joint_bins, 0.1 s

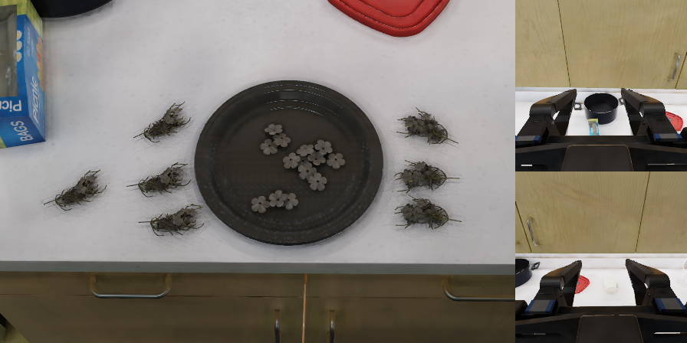R joints 0 -56 67 -1 -15 -2, 294 -295 468, 100 -2 4, -2 -100 4, 66. L joints 3 -57 66 1 -17 0, 293 309 478, 100 6 8, 6 -100 -1, 66. Camera -1 -1 852, 48 5 -88, 3 -100 -4

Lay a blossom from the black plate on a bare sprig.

136 134 126 135 129 120 255 125 136 126 127 130 131 255
